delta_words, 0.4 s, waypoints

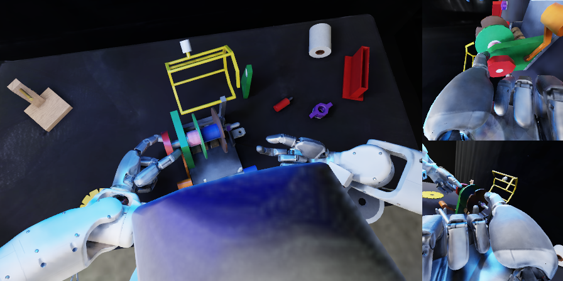R 123 643 160, -92 -31 22, 37 -88 30, 30, tips -48 -75 201, -46 -115 201, -26 -75 100, -5 -78 94, 13 -85 83. L -98 697 159, 85 26 46, -50 69 53, 69, tips -52 59 199, -54 142 200, -25 76 99, -4 78 94, 15 84 84. Camera 814, 0 97 26, 100 0 0

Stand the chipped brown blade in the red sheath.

R left 43 up 12 near 6 tipnear 36 cw 13 tipleft 14 close 6t501497499i501503499 L tipaway 0 close 14i500500500
